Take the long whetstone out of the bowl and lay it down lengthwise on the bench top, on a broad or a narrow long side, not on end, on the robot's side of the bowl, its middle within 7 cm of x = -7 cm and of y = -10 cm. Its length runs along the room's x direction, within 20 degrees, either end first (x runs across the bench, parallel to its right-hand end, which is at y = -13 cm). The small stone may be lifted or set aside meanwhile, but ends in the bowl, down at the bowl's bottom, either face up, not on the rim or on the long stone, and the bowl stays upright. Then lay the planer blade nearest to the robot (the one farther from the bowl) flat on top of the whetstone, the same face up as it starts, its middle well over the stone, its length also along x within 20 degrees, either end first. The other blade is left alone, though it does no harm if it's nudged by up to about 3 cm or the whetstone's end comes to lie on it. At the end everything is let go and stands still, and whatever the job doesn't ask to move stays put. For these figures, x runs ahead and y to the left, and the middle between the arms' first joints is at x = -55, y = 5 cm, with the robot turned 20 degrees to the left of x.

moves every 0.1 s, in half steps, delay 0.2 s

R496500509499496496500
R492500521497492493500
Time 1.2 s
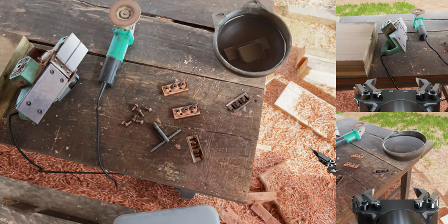C568 R600686307457557570586503551088e616654167 L384687282520560578596502474088e406648141

R484502546495482485500e566440560
R480506566494474477500e585420594
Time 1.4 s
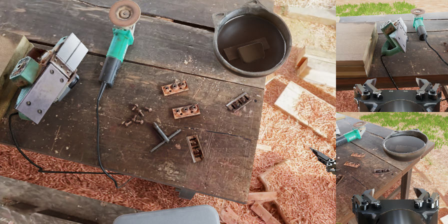C568 R599685311456559567583500555088e621651172 L384687282520560578596502474088e406648141

R469508584491464470500
R469506596490460466500
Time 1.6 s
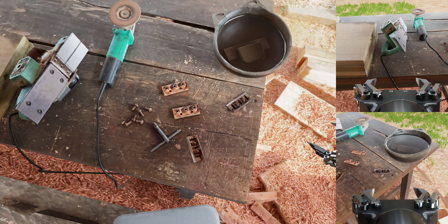C568 R596686316455563563579496562088e628646180 L384687282520560578596502474088e406648141

R465502604490458466495
R467504606490458466495
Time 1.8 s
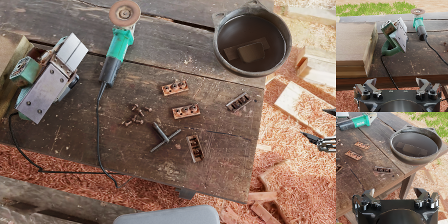C568 R593687325454571553567489573088e636640196 L384687282520560578596502474088e406648141

R469504608490460466495
R469502608490460466500
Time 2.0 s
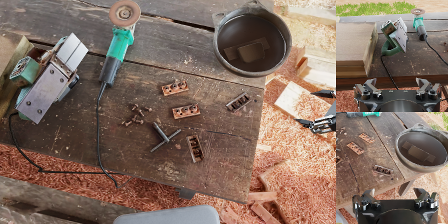C568 R589687336456579543553484583084e641636216 L384687282520560578596502474088e406648141

R467502608489460468500
R466502610489460468500
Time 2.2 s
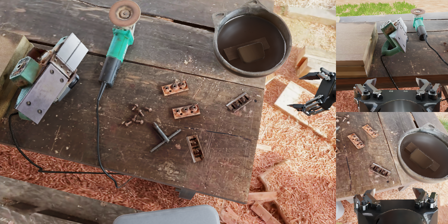C568 R585688346461586533537481591083e641633236 L384687282520560578596502474088e406648141

R468500610492460466500
R470500611492462466500
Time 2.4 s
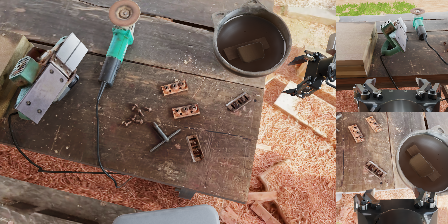C568 R580688360470593522515482597083e635629260 L384687282520560578596502474088e406648141

R474510603490462466494
R476516599490462466494
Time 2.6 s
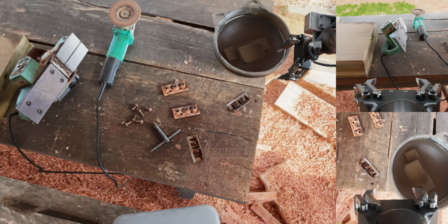C568 R577689368477596517502483599083e628627272 L384687282520560578596502474088e406648141

R483536582491468470500
R488550567494474475500e401470578
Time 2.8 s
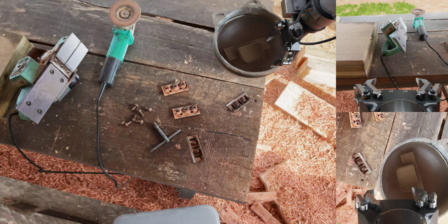C568 R573691380489599510481488598078e614623289 L384687282520560578596502474088e406648141

R499548540495482483500e431474547
R504526525496490487500
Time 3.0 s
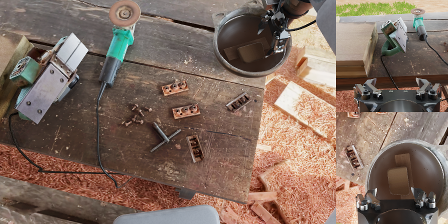C568 R571697385496600507471493595077e605620296 L384687282520560578596502474088e406648141

R506506513499498496500
R501504504
